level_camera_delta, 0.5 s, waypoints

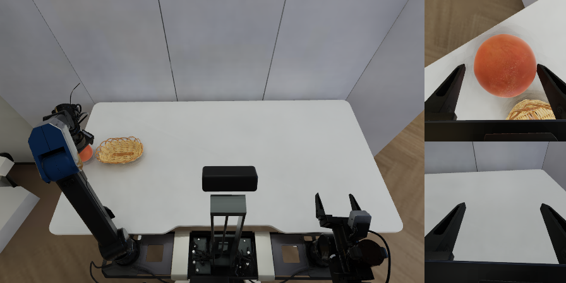R 359 692 267, 3 1 100, 100 4 -3, 97. L -510 782 490, -29 95 15, 48 1 88, 96. Camera 830, -1 82 57, 100 1 0

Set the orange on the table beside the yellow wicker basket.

L539419482502501501501
